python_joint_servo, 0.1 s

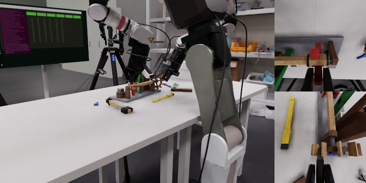R joints -13 -48 28 -94 104 -47 -5, 256 -185 78, 13 57 -81, 96 11 24, 15. L joints -75 35 -101 -110 -153 -75 -30, 256 79 106, 32 4 -95, -13 99 0, 15. Camera -592 821 316, 72 -66 -24, -68 -74 0
right.servo_j([-0.234, -0.839, 0.481, -1.642, 1.813, -0.817, -0.094])
right.gripper.move(0.015)
left.servo_j([-1.305, 0.608, -1.770, -1.921, -2.674, -1.308, -0.528])
left.gripper.move(0.015)

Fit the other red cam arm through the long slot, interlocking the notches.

right.gripper.move(0.009)
left.servo_j([-1.305, 0.603, -1.769, -1.918, -2.674, -1.306, -0.528])
left.gripper.move(0.000)
